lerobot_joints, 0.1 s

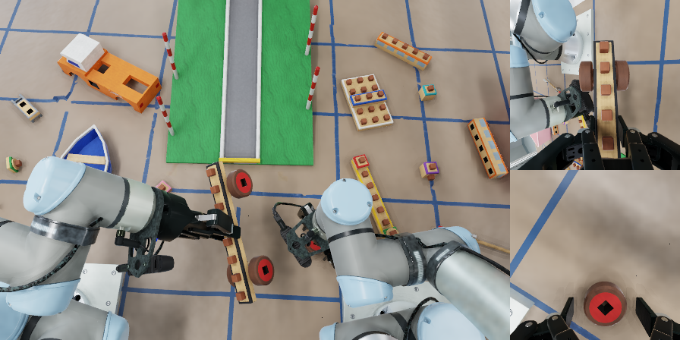R joints 104 -106 157 -141 -91 -111, 195 -188 15, 0 0 -100, 82 57 0, 79. L joints -105 -49 -148 -58 48 158, 157 3 221, 0 -71 -71, 0 71 -71, 32. Camera -4 -44 900, 39 1 -92, 5 -100 1
{"right_j1.pos": 103.7, "right_j2.pos": -106.2, "right_j3.pos": 156.5, "right_j4.pos": -140.8, "right_j5.pos": -90.8, "right_j6.pos": -111.2, "right_grip.pos": 90, "left_j1.pos": -105.1, "left_j2.pos": -49.3, "left_j3.pos": -147.7, "left_j4.pos": -57.5, "left_j5.pos": 47.7, "left_j6.pos": 158.4, "left_grip.pos": 36}

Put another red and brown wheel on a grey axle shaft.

{"right_j1.pos": 103.6, "right_j2.pos": -105.9, "right_j3.pos": 156.6, "right_j4.pos": -141.1, "right_j5.pos": -90.8, "right_j6.pos": -111.3, "right_grip.pos": 45, "left_j1.pos": -105.1, "left_j2.pos": -49.3, "left_j3.pos": -147.7, "left_j4.pos": -57.5, "left_j5.pos": 47.7, "left_j6.pos": 158.4, "left_grip.pos": 0}
